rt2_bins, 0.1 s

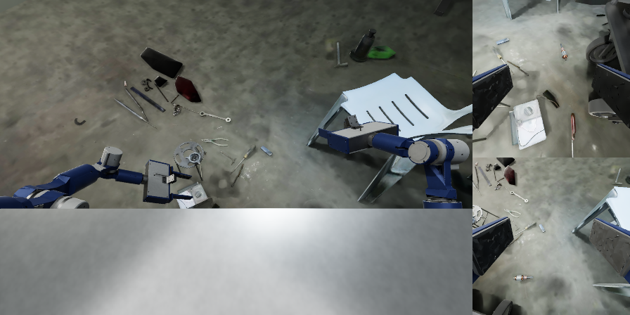R 547 -327 596, 68 19 -71, 28 -96 1, 86. L 433 200 343, 6 -78 -63, -98 -16 10, 86. Base. Camera 115 0 1222, 46 0 -89, 0 -100 0

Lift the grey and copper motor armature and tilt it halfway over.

0 126 129 123 128 130 129 0 126 125 124 124 129 126 0 128 128 128
